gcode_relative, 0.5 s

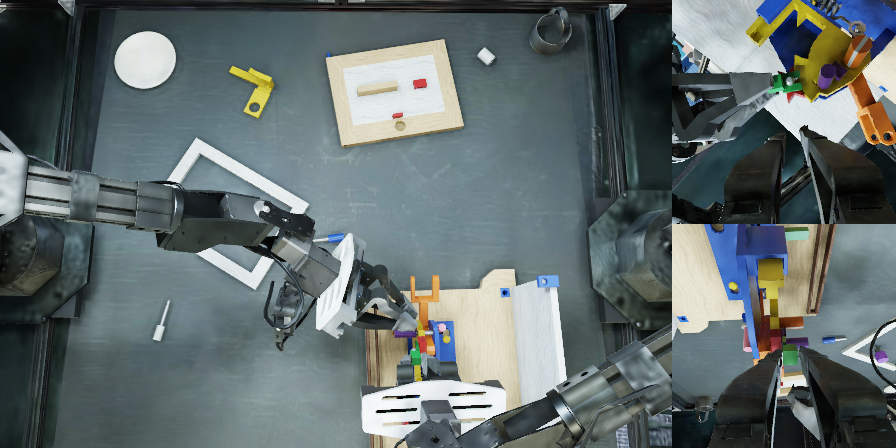R -146 -96 145, 37 5 -93, -4 100 3, 11. L -95 -84 162, -48 -81 -35, 69 -10 -72, 10. Camera -122 3 857, 20 0 -98, 1 -100 0

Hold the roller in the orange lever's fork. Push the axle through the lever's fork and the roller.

T1 G91 G1 X-5.5 Y0.9 Z9.9 A1.1 B0.5 C0.6 S25.7
T2 G91 G1 X0.0 Y0.0 Z0.0 A0.0 B0.0 C0.0 S9.2
